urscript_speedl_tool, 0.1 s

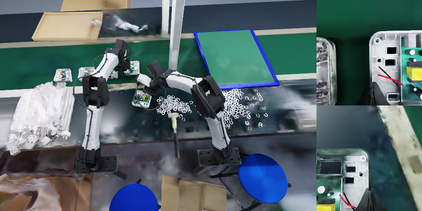R -88 857 543, -59 79 14, 20 -2 98, 2. L -228 876 723, -3 92 39, 100 1 7, 2. Camera 928, -1 89 46, 100 1 0

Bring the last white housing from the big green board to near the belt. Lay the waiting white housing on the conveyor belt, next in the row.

speedl(in_tool([-0.012, 0.010, 0.090, 0.18, -0.05, -0.16]), a=5) # right
rq_move(255) # right
speedl(in_tool([-0.001, -0.008, 0.007, 0.00, 0.00, 0.00]), a=5) # left
rq_move(255) # left
